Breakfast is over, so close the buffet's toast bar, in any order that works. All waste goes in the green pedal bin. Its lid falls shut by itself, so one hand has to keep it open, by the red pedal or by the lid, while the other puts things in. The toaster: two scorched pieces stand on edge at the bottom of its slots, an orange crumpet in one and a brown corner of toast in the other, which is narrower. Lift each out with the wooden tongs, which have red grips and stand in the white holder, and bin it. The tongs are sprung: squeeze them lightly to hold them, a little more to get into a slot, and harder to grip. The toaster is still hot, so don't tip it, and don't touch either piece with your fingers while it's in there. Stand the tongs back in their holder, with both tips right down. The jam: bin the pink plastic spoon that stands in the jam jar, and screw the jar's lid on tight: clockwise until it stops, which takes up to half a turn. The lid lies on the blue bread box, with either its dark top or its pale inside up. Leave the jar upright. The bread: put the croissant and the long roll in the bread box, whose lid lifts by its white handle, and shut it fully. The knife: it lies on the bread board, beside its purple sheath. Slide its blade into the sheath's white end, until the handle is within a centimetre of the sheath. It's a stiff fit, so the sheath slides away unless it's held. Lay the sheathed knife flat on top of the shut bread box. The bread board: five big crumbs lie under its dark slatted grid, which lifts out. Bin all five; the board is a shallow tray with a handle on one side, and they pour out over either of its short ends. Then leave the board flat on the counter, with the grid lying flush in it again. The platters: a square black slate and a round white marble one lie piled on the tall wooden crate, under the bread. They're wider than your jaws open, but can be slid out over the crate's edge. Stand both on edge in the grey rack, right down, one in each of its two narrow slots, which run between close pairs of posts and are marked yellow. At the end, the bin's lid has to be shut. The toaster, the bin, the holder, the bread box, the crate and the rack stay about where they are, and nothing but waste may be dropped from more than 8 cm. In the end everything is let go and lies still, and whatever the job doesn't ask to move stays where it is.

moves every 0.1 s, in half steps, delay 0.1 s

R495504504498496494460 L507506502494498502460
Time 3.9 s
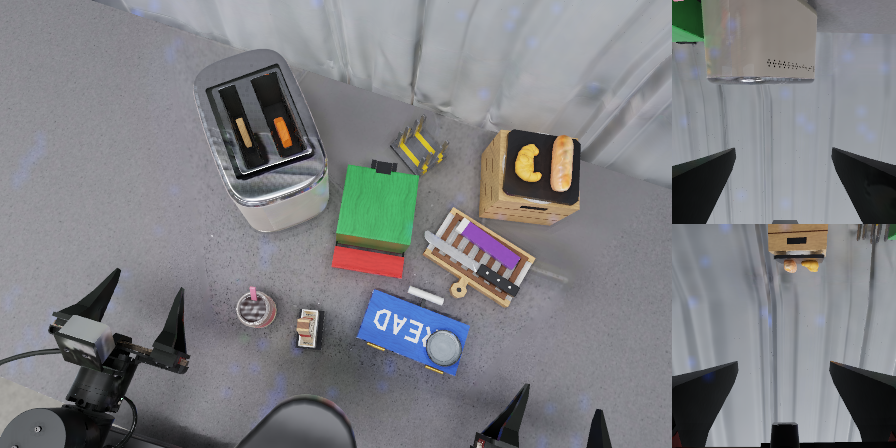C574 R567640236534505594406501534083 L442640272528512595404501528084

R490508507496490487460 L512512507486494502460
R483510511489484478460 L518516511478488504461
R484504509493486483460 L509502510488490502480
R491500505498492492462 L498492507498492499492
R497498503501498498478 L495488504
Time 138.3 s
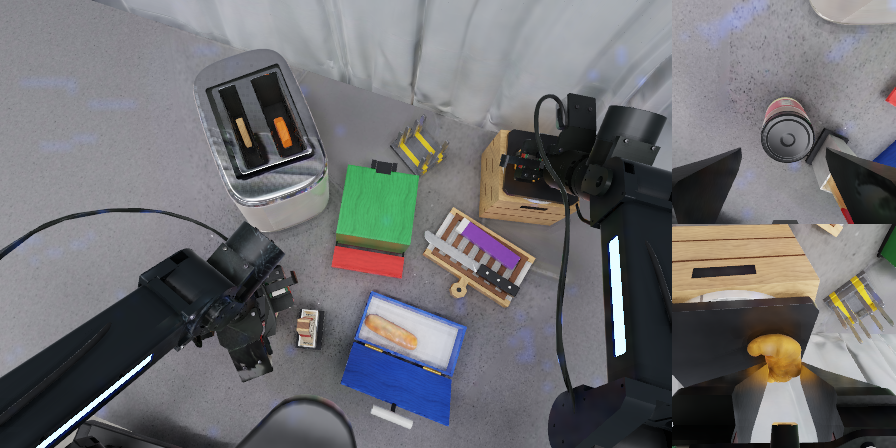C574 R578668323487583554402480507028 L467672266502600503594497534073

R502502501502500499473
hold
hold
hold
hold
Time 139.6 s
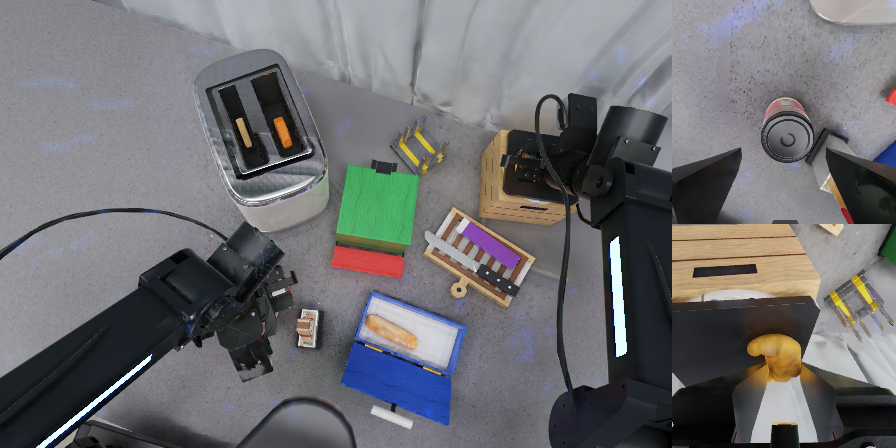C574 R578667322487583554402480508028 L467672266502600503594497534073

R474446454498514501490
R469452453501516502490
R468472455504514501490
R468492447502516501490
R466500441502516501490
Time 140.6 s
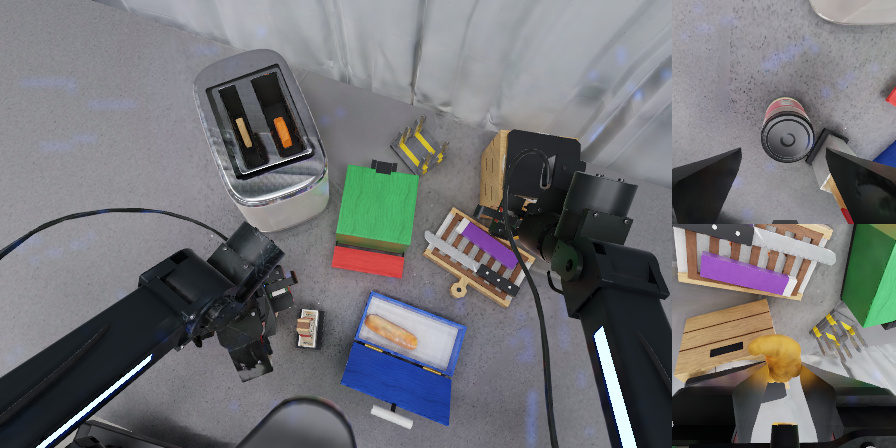C574 R566664296496586551406480527028 L467672266502600503594497534073

R481496470506508500490
R477500457504512499490
R466506443502512499490
R476498469504508501490
R481498470506510500490
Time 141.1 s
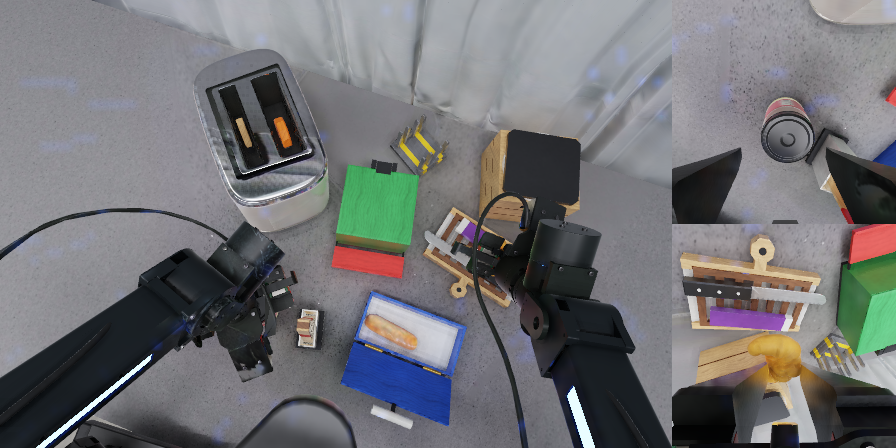C574 R559667284500587550408480534028 L467672266502600503594497534073

R475502457506512500490
R467508445502512501490
R481500470504510501490
R483502470504510499490
R475508457504512499490
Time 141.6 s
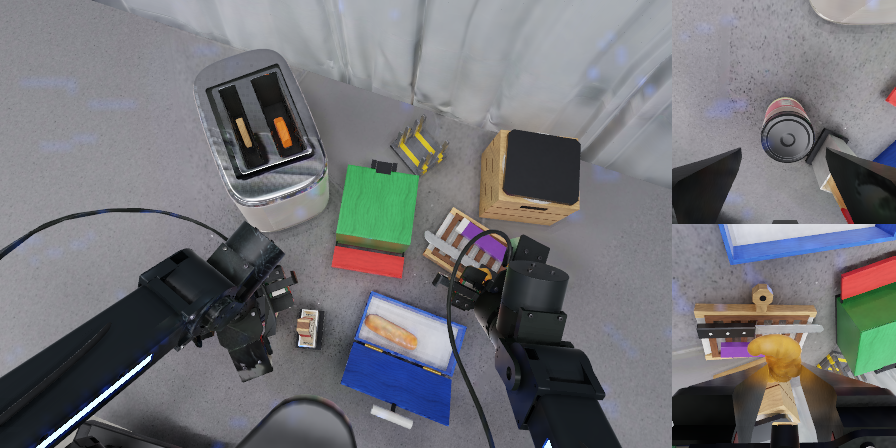C574 R554671273503587550411480541027 L467672266502600503594497534073

R466514443502514499490
R480504468504512501490
R486506475504512501490
R486510475504512501490
R481514470502512499490
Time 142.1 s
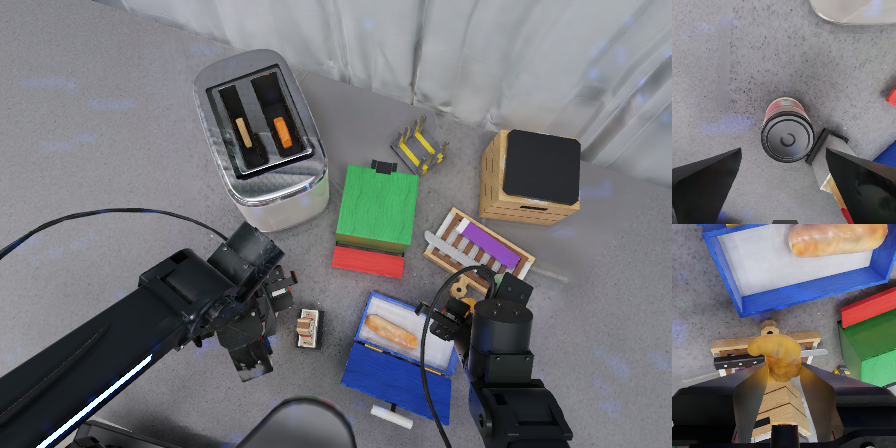C574 R548676262507587548415481548027 L467672266502600503594497534073

R485508479504510499490
R489504484506510500490
R494498493506506500490
R495498497504506501490
R496498499504506499490
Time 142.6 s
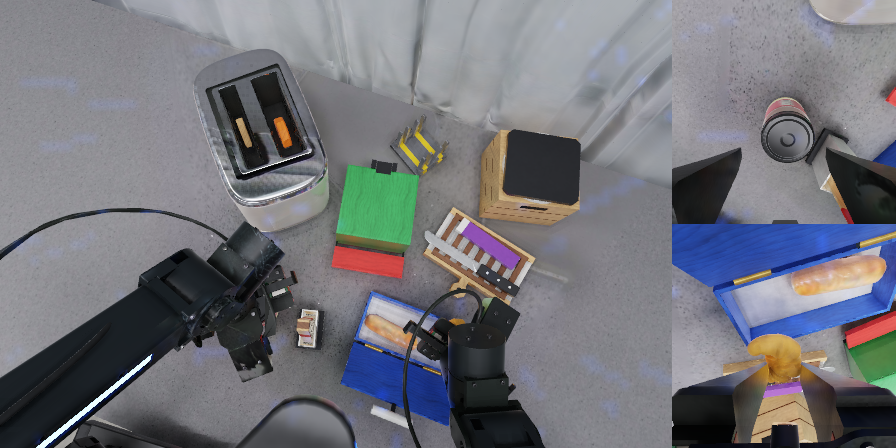C574 R545680256510588547418481553027 L467672266502600503594497534073

R494500495504506499490
R497502497
R497502497
R495500497504504499490
R496498499
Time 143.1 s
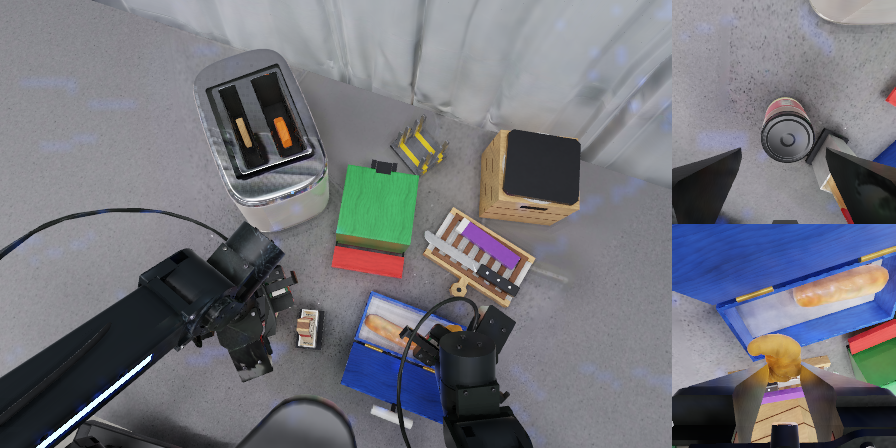C574 R544682253511587547419481555027 L467672266502600503594497534073

R499496504
R502494506
R502492506
R501492504
R501492504
R502492506
R500492506
R500492506
R500492506
R502492506
R502492506
R500492506
R499492504
R500492506
R501492504
R501492504
R501494504
R501494504
R501494504
R501494504
R501494504
R501494504
R501494504
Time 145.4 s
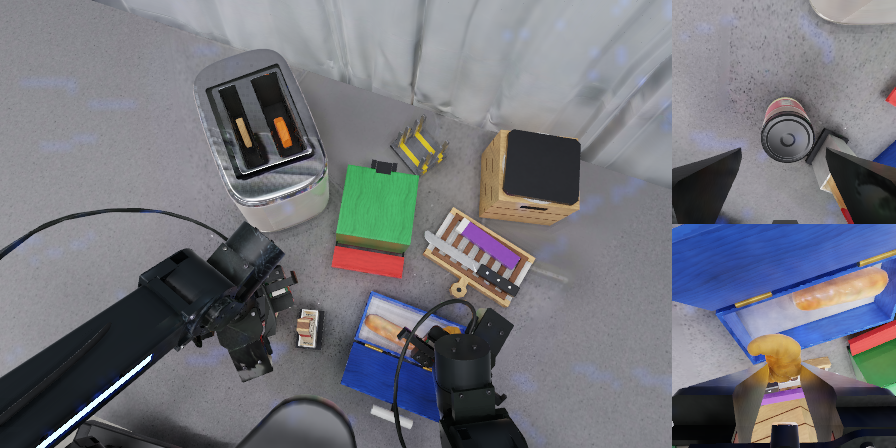C574 R543682253512587548420481556027 L467672266502600503594497534073

hold
hold
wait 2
R500518500500504500490
R500532500502508499490
R498528499502506499490
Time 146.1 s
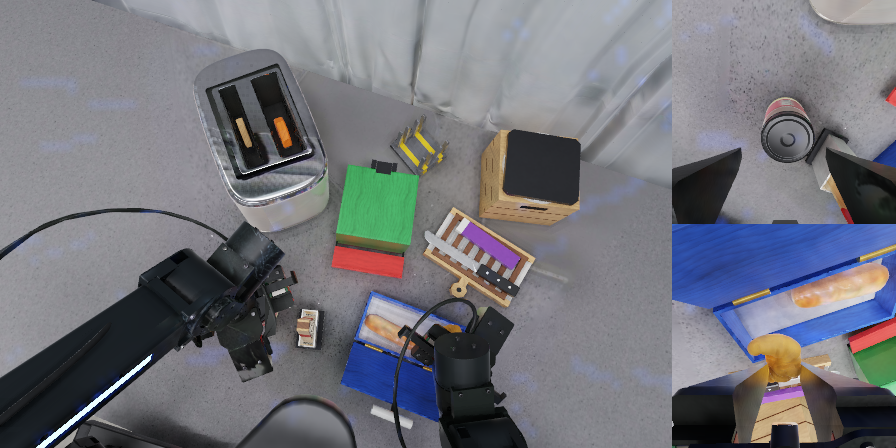C574 R544684253513587548420481557027 L467672266502600503594497534073

R499522502
R499522502
R499524498
R500516500
R500514500
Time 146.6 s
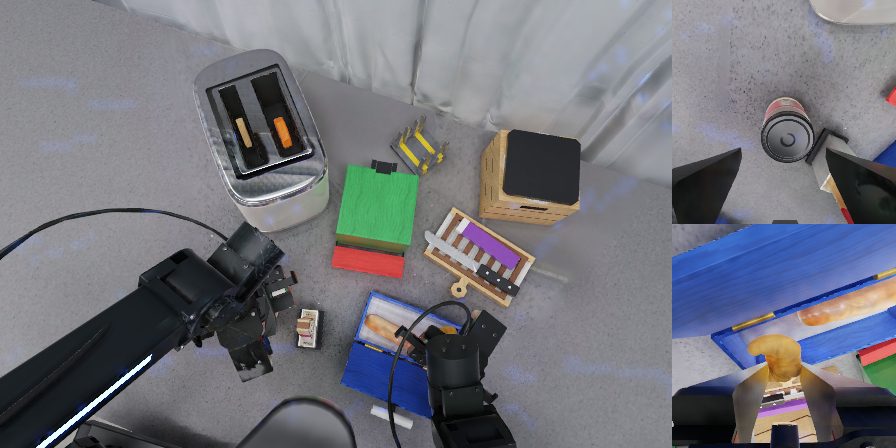C574 R544689253514586548422480559027 L467672266502600503594497534073

R500516500
R499518498
R500518500
R500514500
R499508498
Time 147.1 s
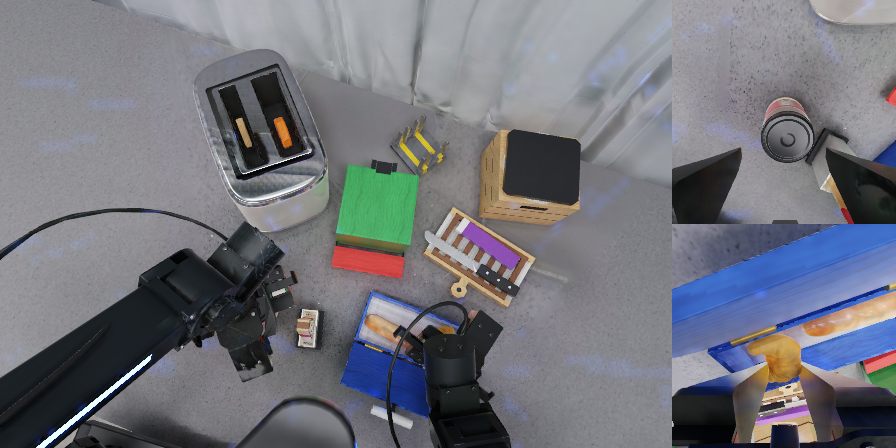C574 R543692254514586548422480559027 L467672266502600503594497534073

R499504498
R501504498500500500514
R499504498500500500511
R499504496498500499509
R501504496
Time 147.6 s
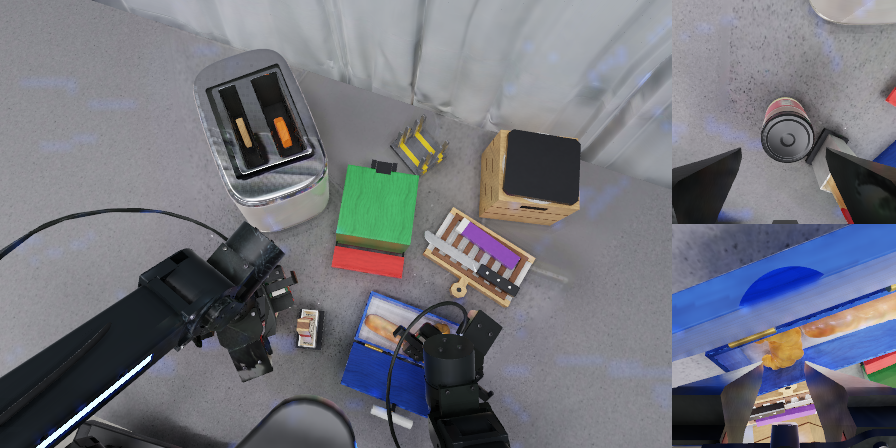C574 R543693254514586549422480559038 L467672266502600503594497534073

R501504496
R501504496
R501504496
R499504496
R499504498
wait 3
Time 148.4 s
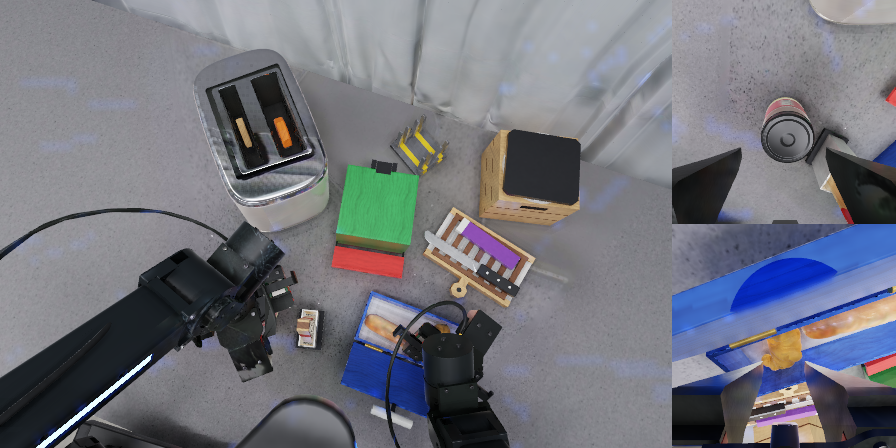C574 R543693254515586548422481559038 L467672266502600503594497534073

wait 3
R499478498 L507482510496494495460
R499456498 L516464520491488490460
R501436496499506504500 L536444531485480484471
R500434487495512506500 L547434532480476481490
R499450477492522509500 L554440528477474480500
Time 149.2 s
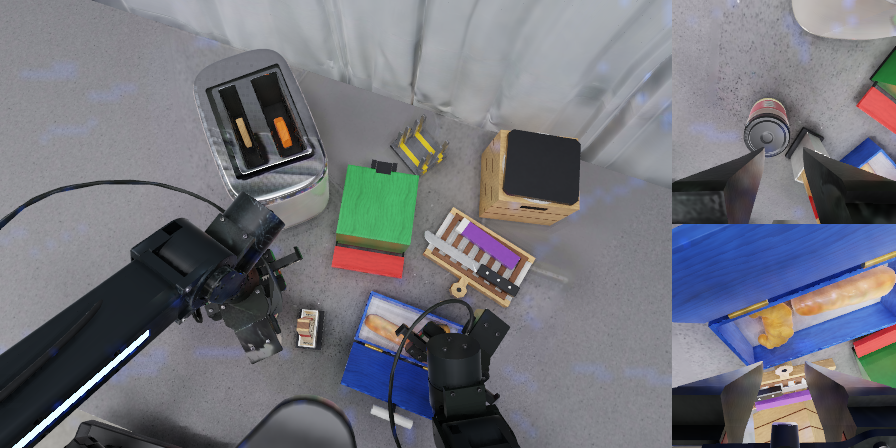C574 R543684254515586548423479560038 L473664272509600500590492542032

R498468471489526512500 L554452519478474482500
R500480473491524511500 L543468512481480485500
R498478473491528513500 L548472515481478485500
R494476473491532513500 L558474520478474483500
R496482478493524511500 L546482513483478486500
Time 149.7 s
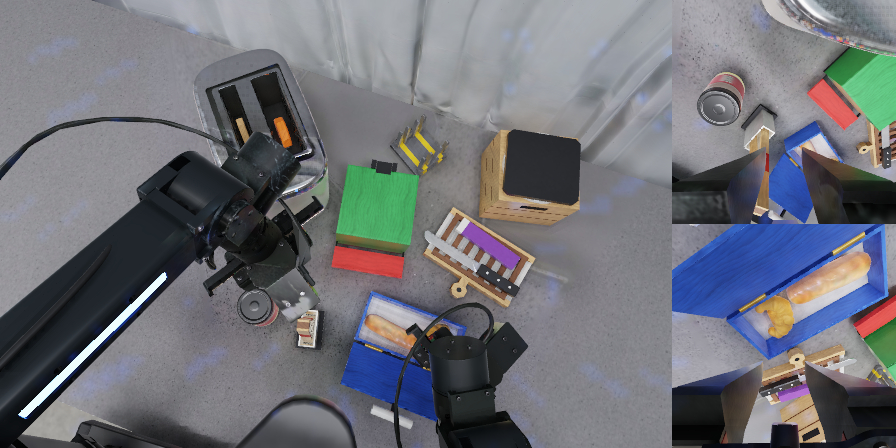C574 R543676249516590540438478575038 L485653279524597490579486559030

R494484473493528511488 L545488512481476487500
R491482469492534515488 L555488517477472486500
R487478464491538517493 L563492523474468483500
R486478460489538518500 L560496520472466483500
R481478458487538519500 L558502520472466483500
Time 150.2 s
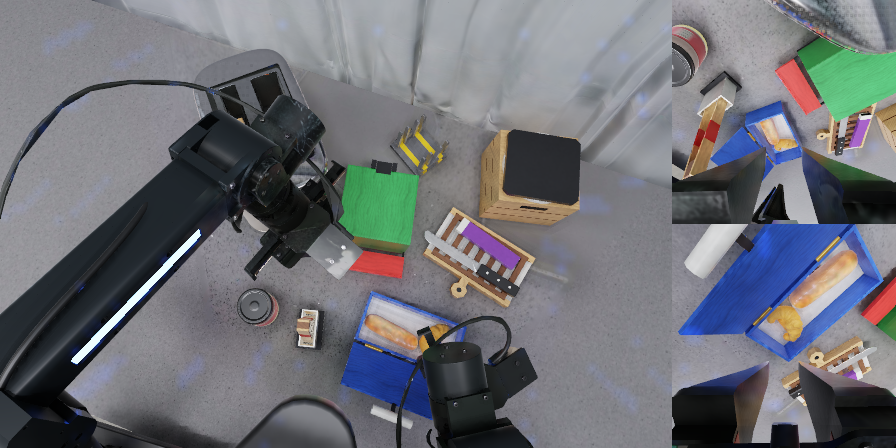C574 R541672242515594530461477589026 L498650284538591483563488576030

R479480456487540519500 L557506523473466485500
R476478455486540517500 L556510525473466485500
R474478454484540515500 L554512526475466485500
R472478454484540515500 L542512521480472487500
R470480455484540515500 L532508517486480489500
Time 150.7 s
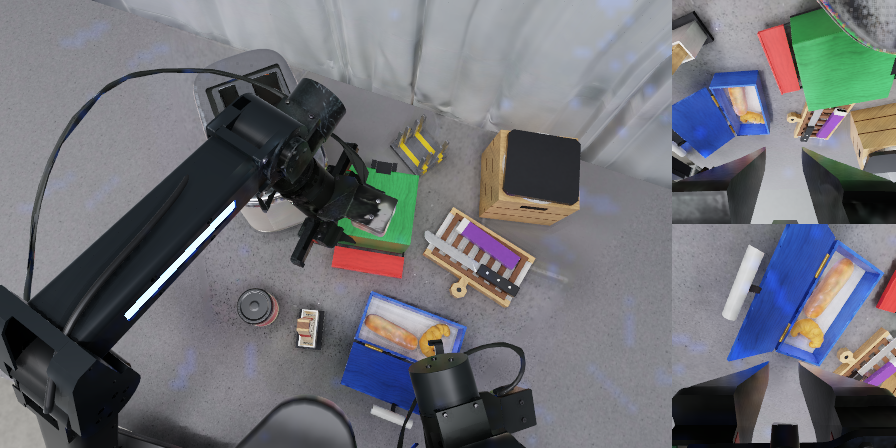C574 R535666234511598518491483598026 L509652289551583478541500591030

R480486468488528510500 L520504511491488492500
R481492472488526508500 L512502507496494495500
R477492473486526508500 L506502505
R478494475486524510500 L505502503
R481498479488522510500 L504502501
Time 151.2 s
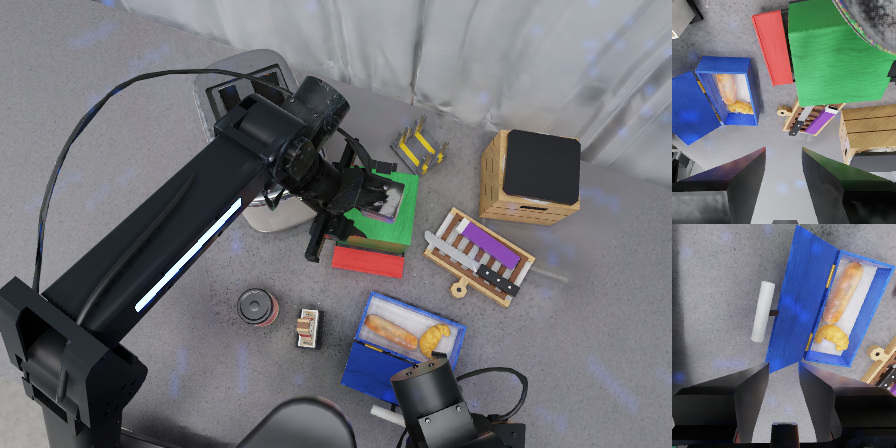C574 R530664228506600508514492599026 L512653291555580478534502594030

R482500482490520507500 L504502501
R483502484490518507500 L505502503
R485502484492518507500 L503502503
R490500486493512504500 L502502501
R488502487491512505500 L504504501
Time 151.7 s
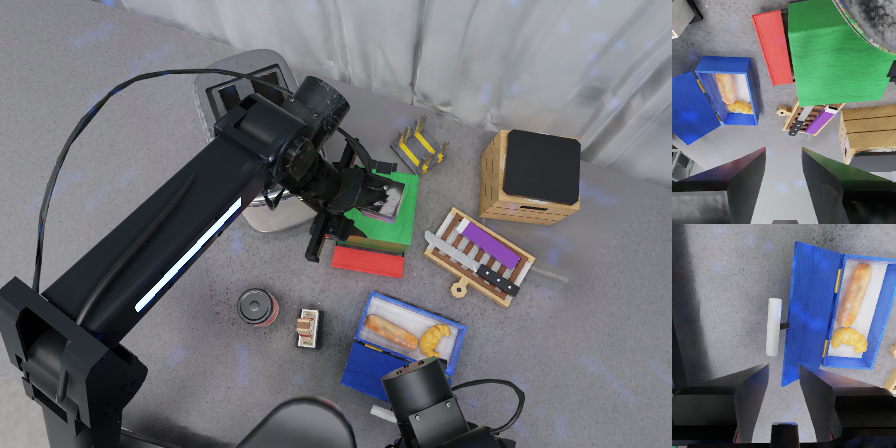C574 R526664226502600502528498596026 L512653291555580478534502594030

R488504487491514505500 L504504501
R488502487493512504500 L504504501
R493500490495506504500 L502504501
R497500490 L502502501
R500500492 L502504501
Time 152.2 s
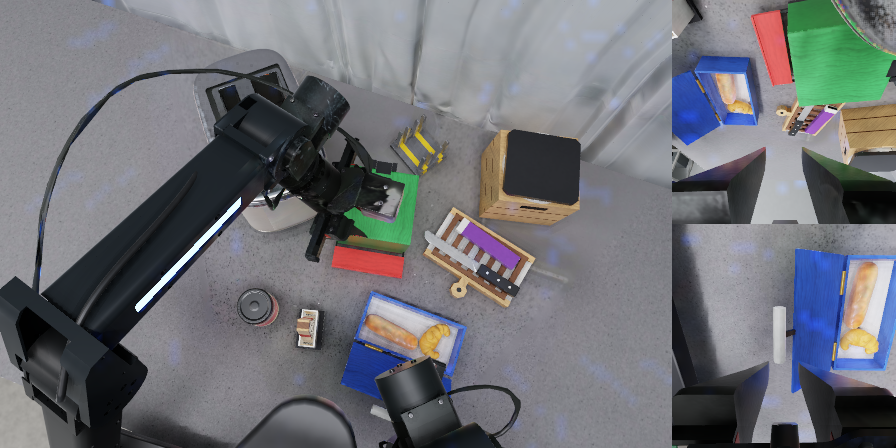C574 R524665225500600499535501594026 L512653291555580478534502594030

R500498494 L502504501
R500498492 L502504501
R500500492 L504502501
R500500492 L504504501
R500498492 L502504501
R500498492
R500498492
R500500492
R500500492 L504502499
R500498494
R500498494
R500500494
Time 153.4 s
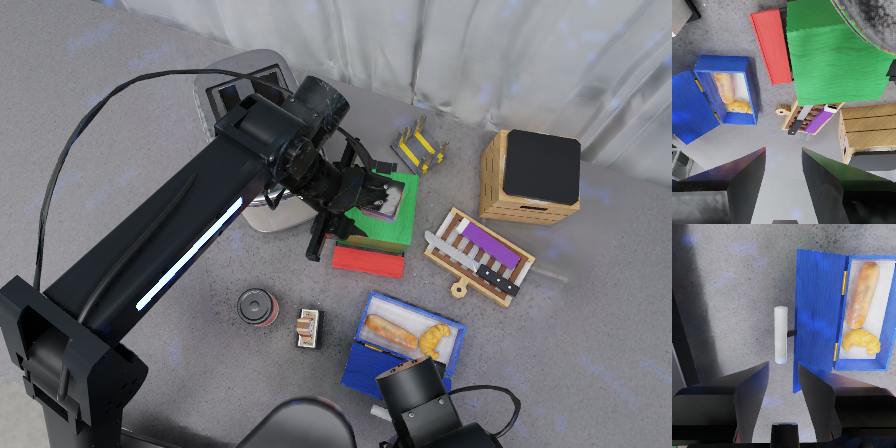C574 R524665225499600498535502594026 L512653291556580478534502594030

R501500496
R499498496
R500514494
R500530492496500501500
R498538492
R497536497
R498532499
R498528499
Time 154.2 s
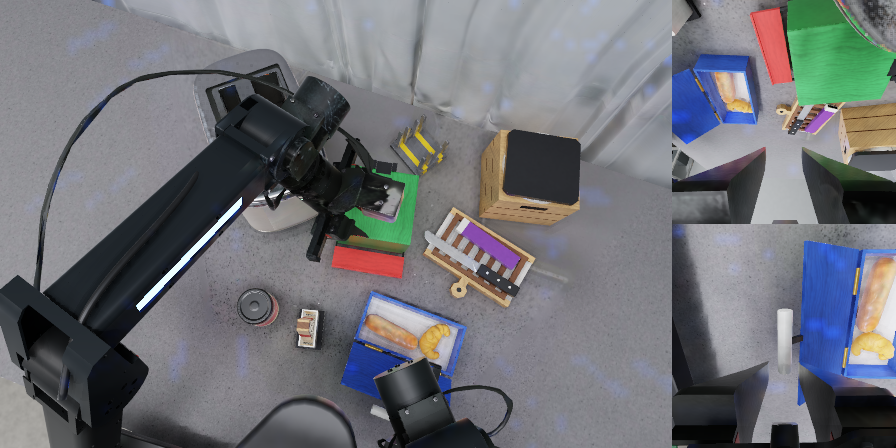C574 R524672224500600497535503594026 L513653291556580478534502594030

R498516499
R499506498
R499502498498500501474
R499502496498500501474
R499500496498500501488
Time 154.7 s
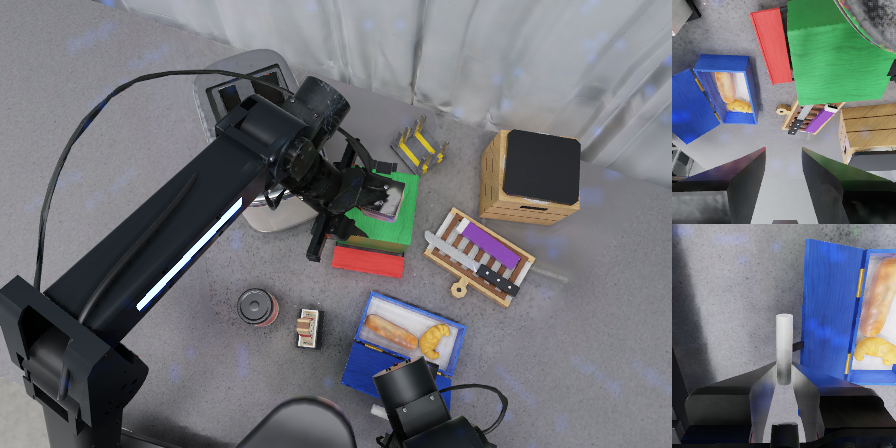C574 R524675224499600497535503593013 L513653291556580478534502594030

R499500498498500501488
R499500498498500501488
hold
R505486511
R509470524494500502490
R516462539494500502490
R520464546493498504490
R521470550493498504490
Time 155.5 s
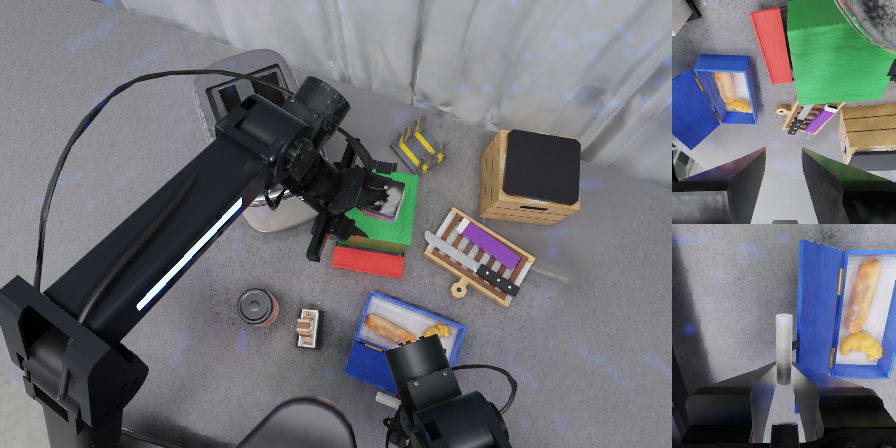C574 R526669230498600494536506593012 L513653291556580478534502594030

R522476552492498502490
R522484554490498503490
R525490555490498503490
R524500553490496503490
R524506551490496503490
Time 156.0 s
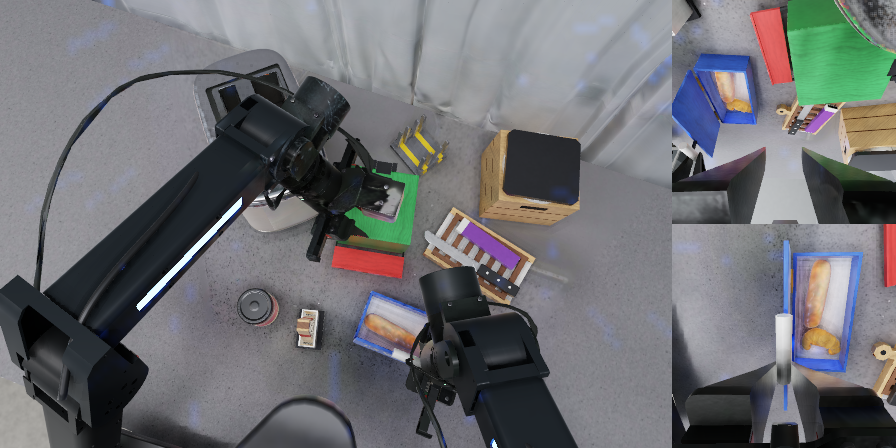C574 R532665245496599489537511592012 L513653291556580478534502594030

R522514552490496503490
R522520552491498505490
R521530548493498504490
R520536546492498502490
R516544541490498503490
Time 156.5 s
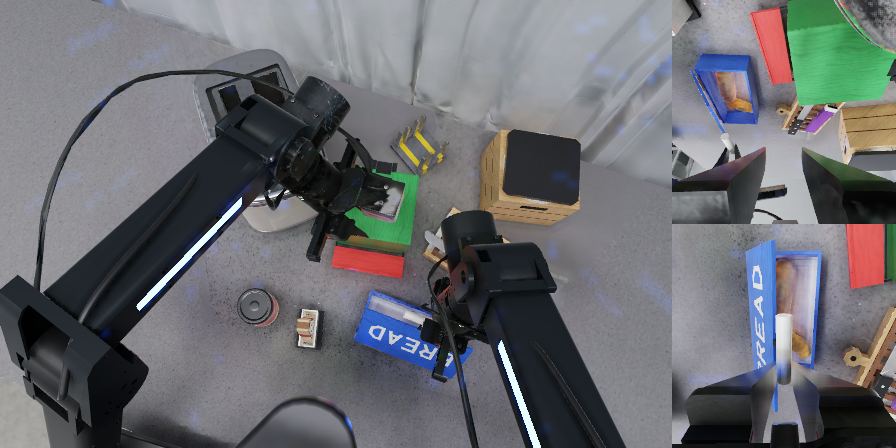C574 R537670258494598483536518592012 L513653291556580478534502594030

R515550537490498503490
R512552526493500504490
R509548516492500502490
R505538509492500502490
R503534503492500502490
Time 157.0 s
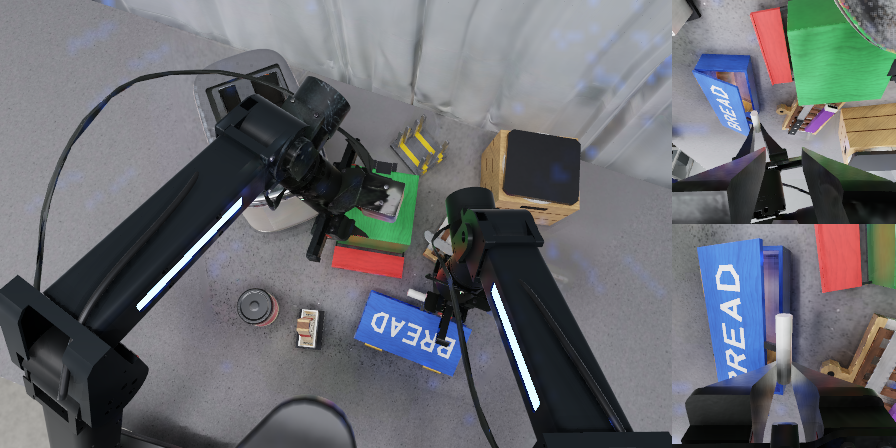C574 R540682266492597479535523591012 L513653291556580478534502594030

R502528499494500502490
R501526498
R501520496494500502490
R498518494494500502490
R498516494494500502490
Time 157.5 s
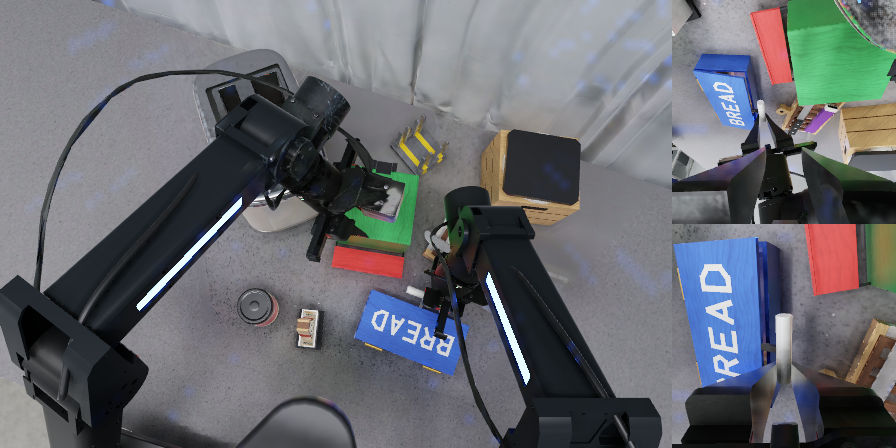C574 R541687268492597477535524591012 L513653291556580478534502594030

R500518494494500502490
R500520494494500502490
R500516494494500502490
R498508492494500502514
R498504492496500501514
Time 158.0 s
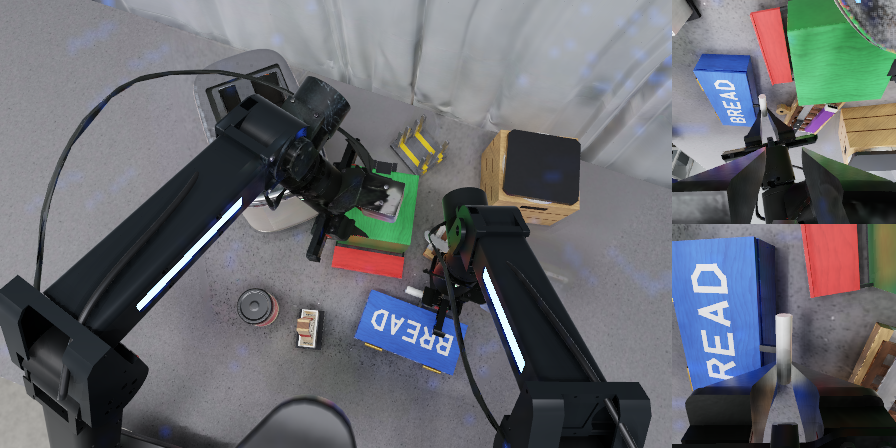C574 R541690268491597476535526590013 L513653291556580478534502594030

R500502492496500501511
R500502492
R500502492
R500502492
R498502494
R498502494
R498502494
R498502494
R498502494
R500502494
R500502494
R500502494
R500502494
R500502494
R499502496
R499502496
R499502496
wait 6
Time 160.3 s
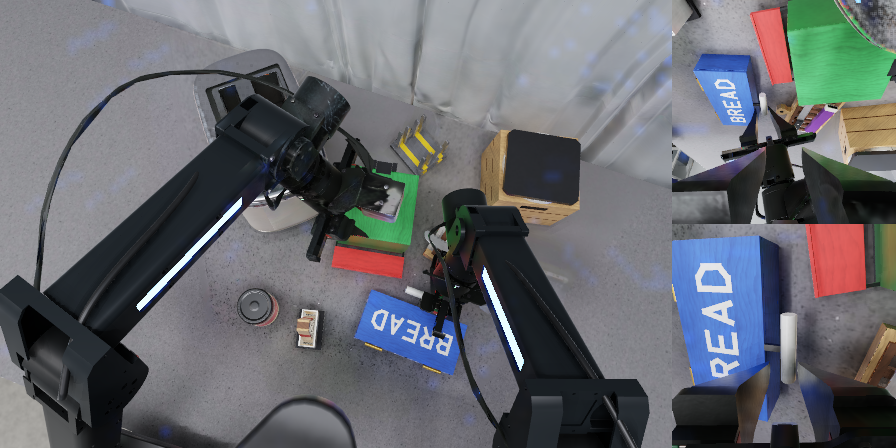C574 R541691267491596474535527590025 L513653291556580478534502594030

R504478505
R504458513
R509448510501488502500
R515446502499478504500
R518462490497468505500
R519476486495462506500
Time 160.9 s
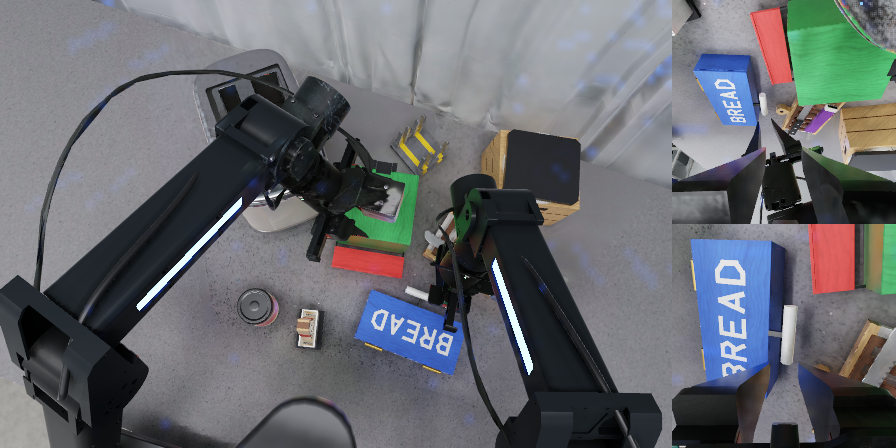C574 R542682269490596473526528592025 L513653291556580478534502594030

R520488484495458506500
R521492485498456507500
R523496487498456507500
R522496489495456506500
R522496491495456506500
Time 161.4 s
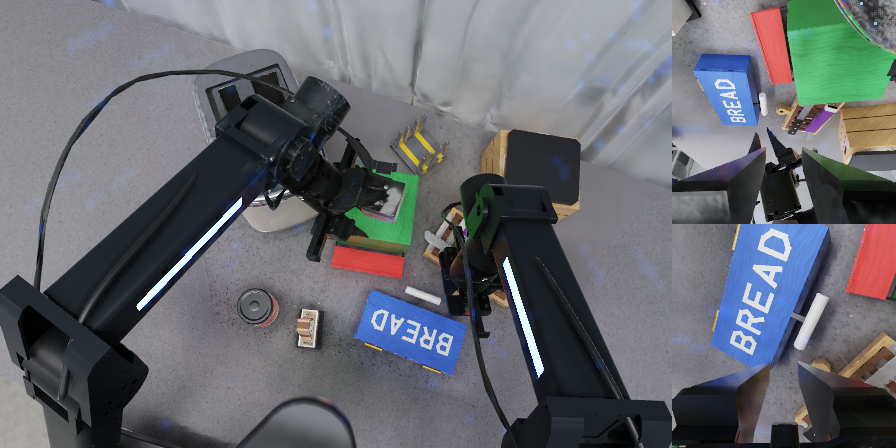C574 R546680266493595468494532595025 L513653291556580478534502594030

R522498491495456506500
R524500491495456506500
R525500493497456505500
R524502495498456507500
R522502498498456507500
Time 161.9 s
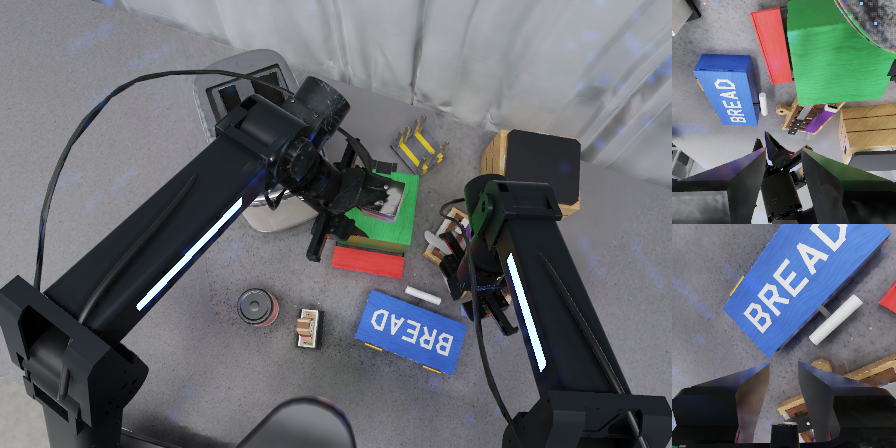C574 R550679264499593464461533586025 L513653291556580478534502594030

R523502499495456506505
R523502501495456506505
R525502501495458506500
R525502501498458507500
R521504502498456507500
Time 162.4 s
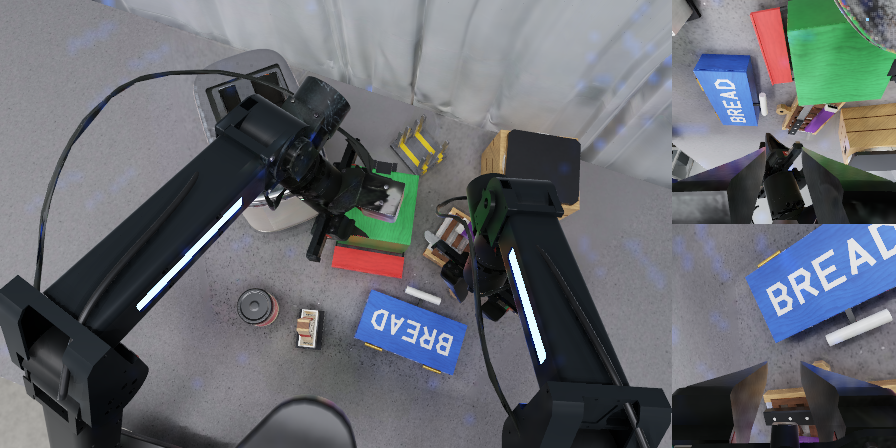C574 R554680263505592461434532568029 L513653291556580478534502594030

R520504504498456507500
R521504508498456507500
R522504510498456507500
R522504510498456507500
R520504511495456506500
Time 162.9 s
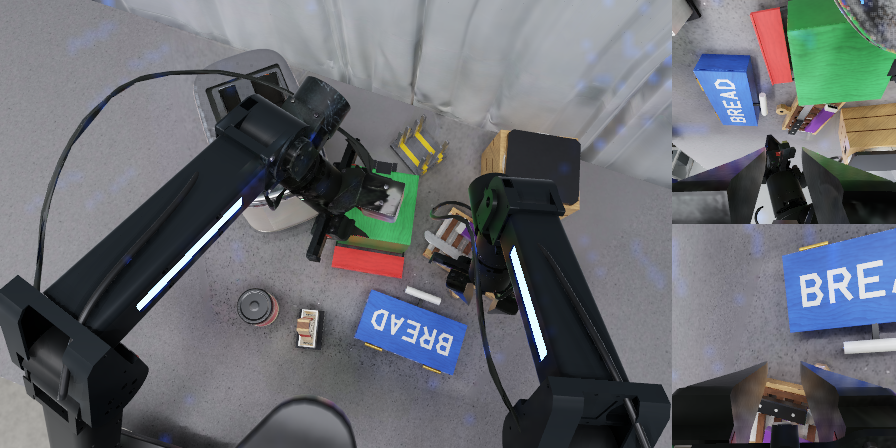C574 R558680263511591461413528541029 L513653291556580478534502594030

R519504513498456507500
R519504513496458507500
R517504516496458507500
R519504513496458507500
R517504514496456507500
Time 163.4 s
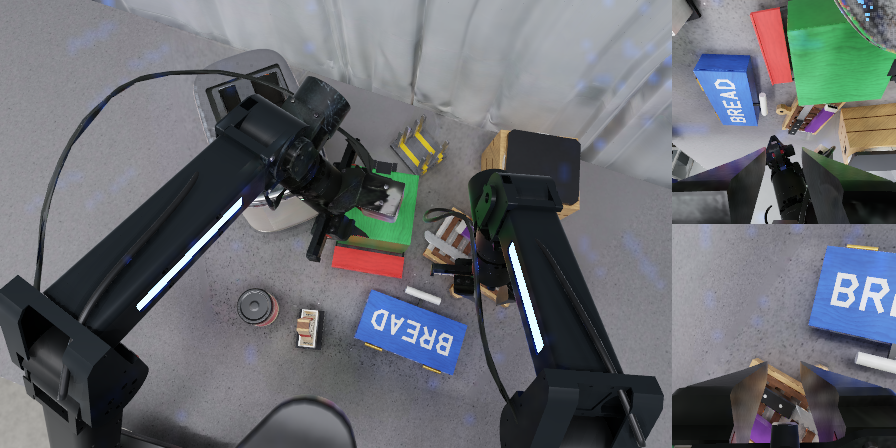C574 R562681266518591462403523509029 L513653291556580478534502594030

R515504516498456507500
R514506519498456507500
R513506521496458507500
R511506522496458507500
R508506521497456509500
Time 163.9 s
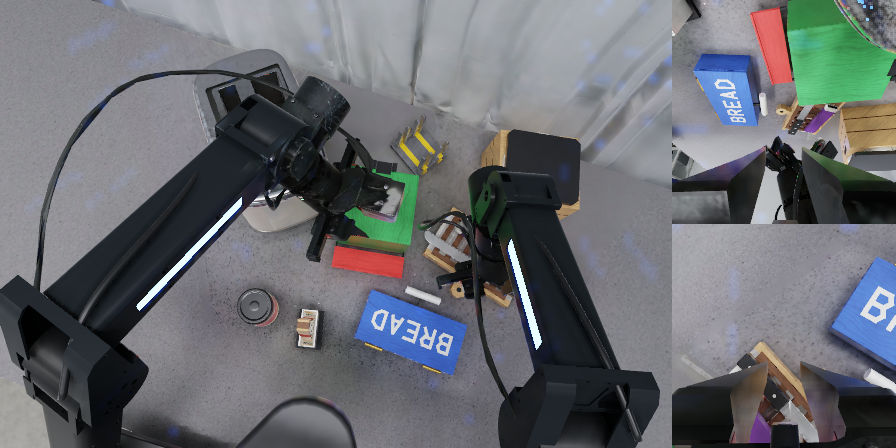C574 R565682268524590465404516477029 L513653291556580478534502594030

R507506523497456509500
R507508525497456509500
R506508525496456507500
R504508528498456507500
R500510529498458509500
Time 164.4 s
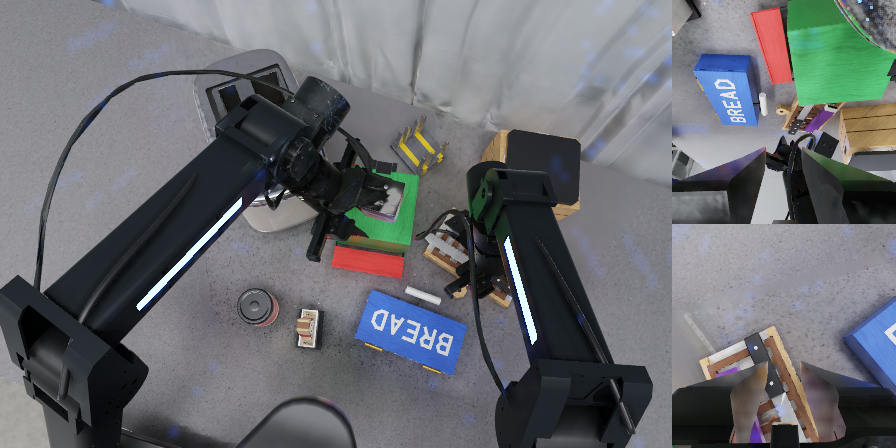C574 R567683272529591469416508446029 L513653291556580478534502594030

R500510527498460509500
R500508521498472507500
R499506519499476504500
R499508519499476504500
R498508521500474506500
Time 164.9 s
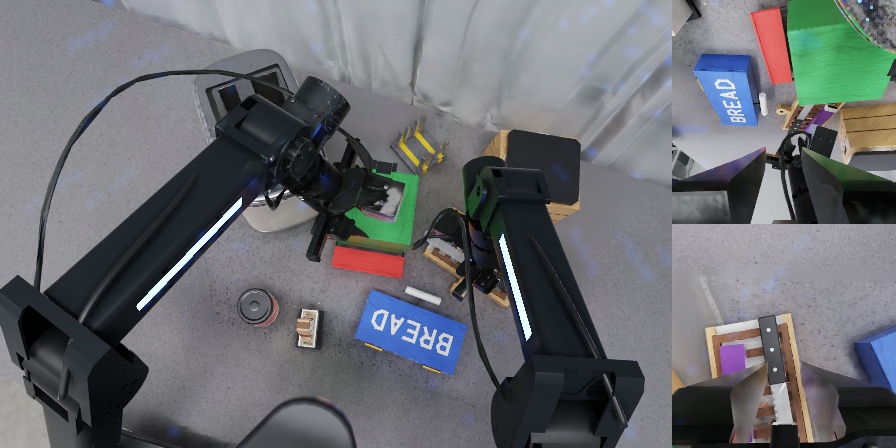C574 R568685276531591474432502427029 L513653291556580478534502594030

R498508521500476506500
R497506520499478504500
R498506513501486504500
R497504509501494502500
R498502507
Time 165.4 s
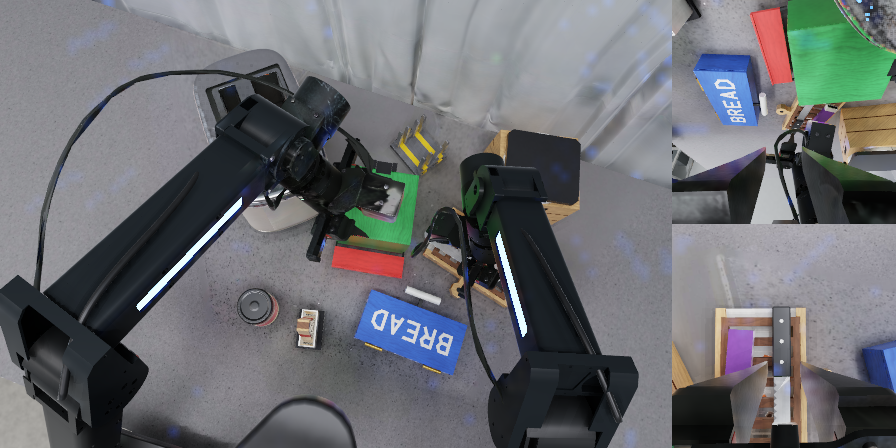C574 R568686279532592476443499418029 L513653291556580478534502594030

R497502505
R497502503
R497502503
R497502503
R497502503
R499502502
R497502503
R497502505
R497500505
R499500504
R499514504
R500526506504498501500
R500524506
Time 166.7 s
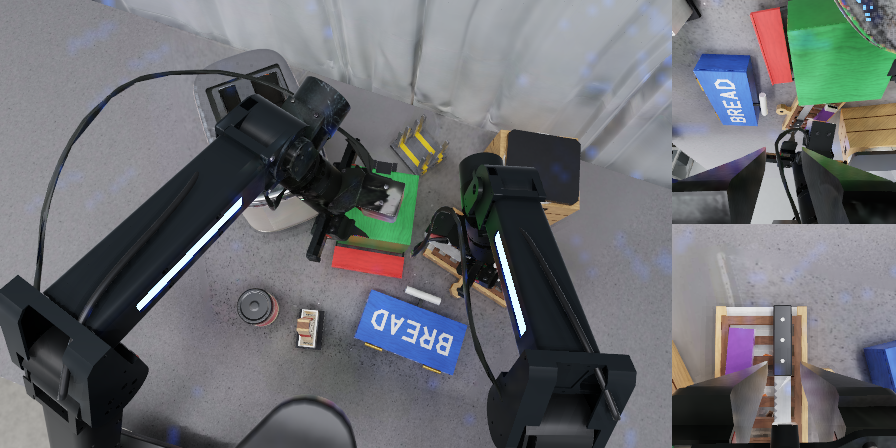C574 R568687279532592477443498418029 L513653291556580478534502594030

R500520506
R500518506
R499520504
R499516504
R499514504
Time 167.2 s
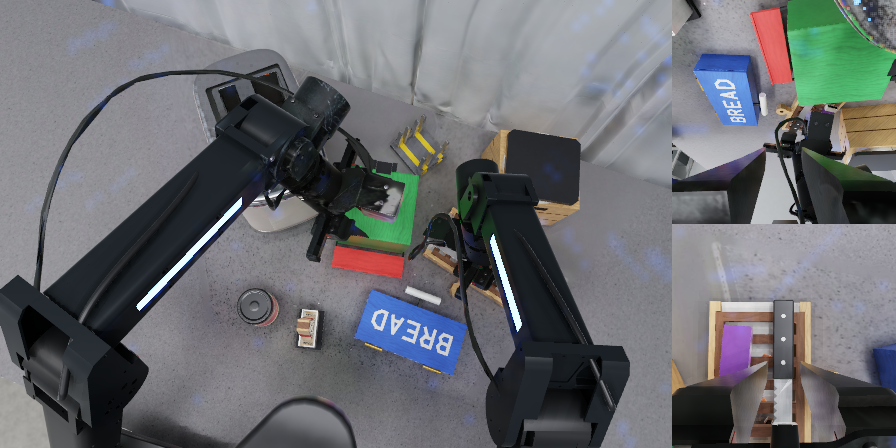C574 R568692280532592477444499417029 L513653291556580478534502594030

R499516504
R499518502
R499514502
R499508504
R499504504
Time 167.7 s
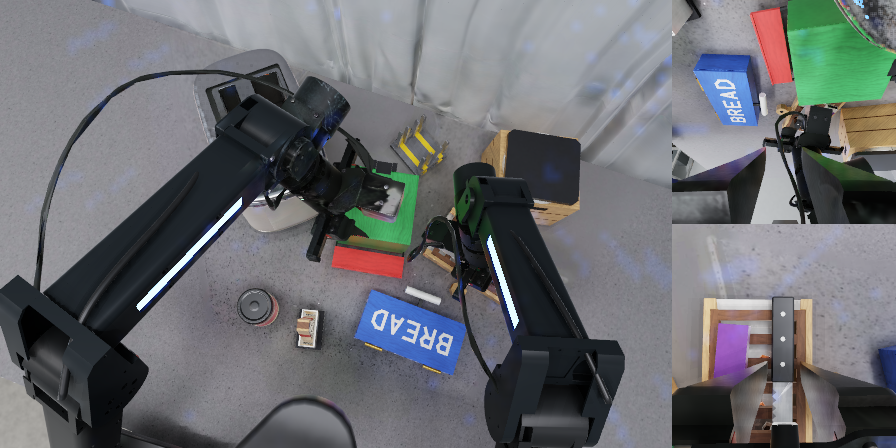C574 R568694279532592477444499417029 L513653291556580478534502594030

R499502504502500501470
R499502504502500501470
R499502504502500501482
R499502504502500501481
R499502504502500501481
R499502504
R499502504
R499502504
R501502504
hold
R500478500 L506512500500500500506
R502454499498502501490 L514526498500500500506
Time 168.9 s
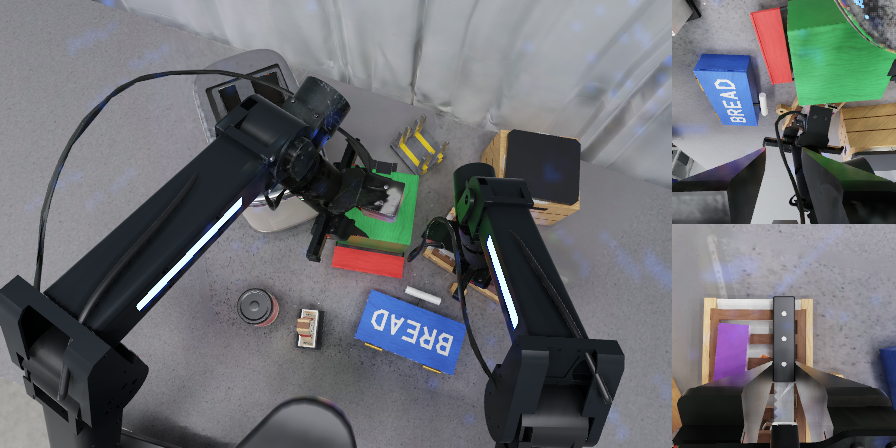C574 R568694280532592478444499417020 L513653291556580478534502594031

R495436491498514501490 L524542495
R490428480498526501490 L531548493
R485444471498536501490 L526542496
R483462470496542501490 L519532501
R479472473496544501490 L509516503
